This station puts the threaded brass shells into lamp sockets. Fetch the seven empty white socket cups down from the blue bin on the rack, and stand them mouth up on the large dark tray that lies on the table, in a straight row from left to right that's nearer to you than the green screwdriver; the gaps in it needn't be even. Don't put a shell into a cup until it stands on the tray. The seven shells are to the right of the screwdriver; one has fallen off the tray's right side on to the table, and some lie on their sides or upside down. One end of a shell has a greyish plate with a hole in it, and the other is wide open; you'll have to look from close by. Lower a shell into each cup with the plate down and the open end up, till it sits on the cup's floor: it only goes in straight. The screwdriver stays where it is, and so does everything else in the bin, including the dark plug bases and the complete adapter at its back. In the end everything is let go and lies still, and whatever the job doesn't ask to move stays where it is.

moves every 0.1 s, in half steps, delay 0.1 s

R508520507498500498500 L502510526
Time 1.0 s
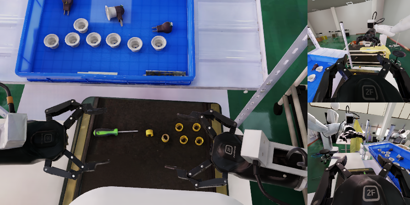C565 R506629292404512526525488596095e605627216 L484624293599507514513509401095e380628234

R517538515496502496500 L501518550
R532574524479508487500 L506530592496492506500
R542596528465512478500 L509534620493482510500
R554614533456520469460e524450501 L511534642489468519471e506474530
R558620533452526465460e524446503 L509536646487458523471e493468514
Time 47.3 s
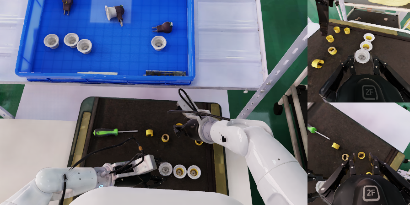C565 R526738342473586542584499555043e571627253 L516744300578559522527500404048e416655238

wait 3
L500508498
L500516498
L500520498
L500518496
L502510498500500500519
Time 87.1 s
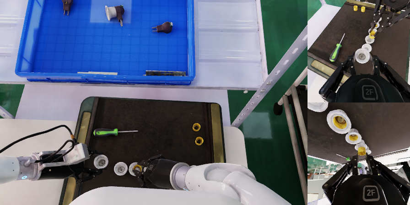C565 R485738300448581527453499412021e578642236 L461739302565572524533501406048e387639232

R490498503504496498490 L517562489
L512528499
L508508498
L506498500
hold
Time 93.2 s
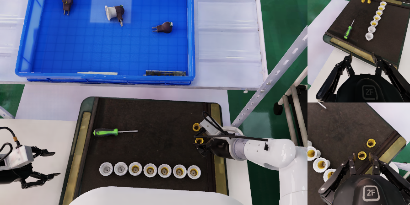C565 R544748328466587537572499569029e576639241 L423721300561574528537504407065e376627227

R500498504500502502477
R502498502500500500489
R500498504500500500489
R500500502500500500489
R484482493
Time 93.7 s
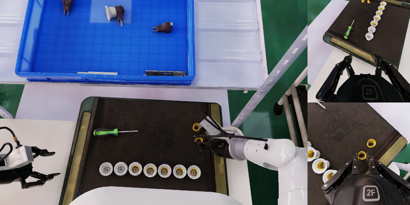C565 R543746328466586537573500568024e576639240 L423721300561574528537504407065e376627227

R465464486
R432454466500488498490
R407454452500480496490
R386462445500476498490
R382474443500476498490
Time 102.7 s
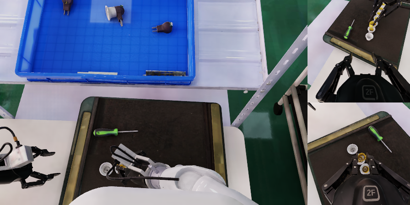C565 R467735302446578532550499587023e566648237 L423721300561574528537504407065e376627227

R454514477500492500490
R479508491
R492502496
hold
hold
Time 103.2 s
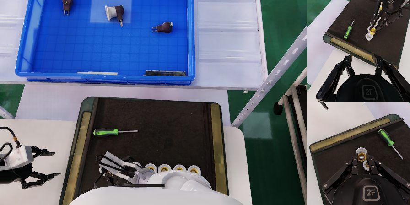C565 R461737299444578530547499588023e560649238 L423721300561574528537504407065e376627227

R486500507
R473500514
R471506516
R479516511
R490522505
R494518500
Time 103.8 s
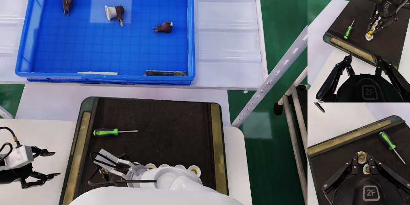C565 R457740302445578530547499588023e556649240 L423721300561574528537504407065e376627227

R498518498e502494506
R498518498e504492508
R500508502502500500516
R502502504502502500516
R500500502500500500513
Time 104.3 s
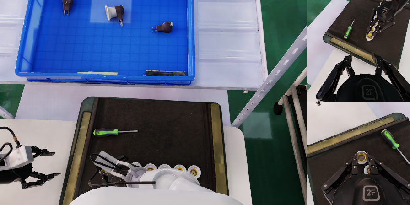C565 R456743301445578530547499588035e555649240 L423721300561574528537504407065e376627227

hold
R502498504
hold
hold
R506478504
R514458505
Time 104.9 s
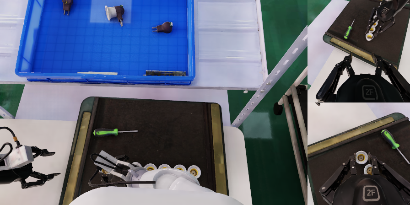C565 R457740301444578530547500588038e559646242 L423721300561574528537504407065e376627227

R539430520
R562412526
R587414539
R603428542
R619452547
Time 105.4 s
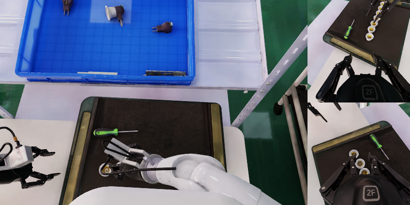C565 R473723308444578530546499589038e570638245 L423721300561574528537504407065e376627227

R621466549
R613490545
R599500542
R568510526
R545512519
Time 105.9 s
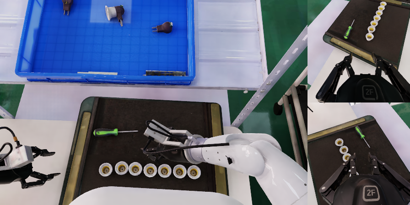C565 R498720318445578530546498589038e582630244 L423721300561574528537504407065e376627227

R518508507
R506504502
hold
hold
hold
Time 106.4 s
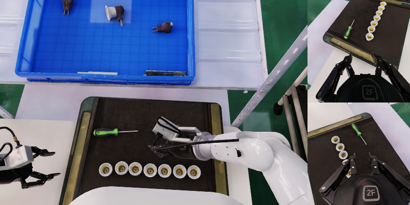C565 R500721320445578530547499588038e582630243 L423721300561574528537504407065e376627227

hold
hold
hold
hold
hold
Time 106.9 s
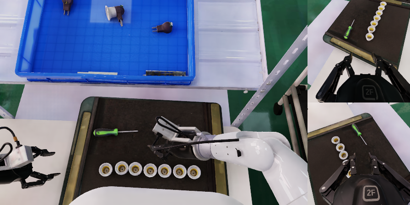C565 R500721320445578530547499588038e582630243 L423721300561574528537504407065e376627227

hold
hold
hold
hold
hold
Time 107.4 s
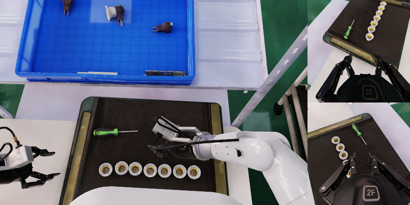C565 R500721320445578530547499588038e582630243 L423721300561574528537504407065e376627227

done
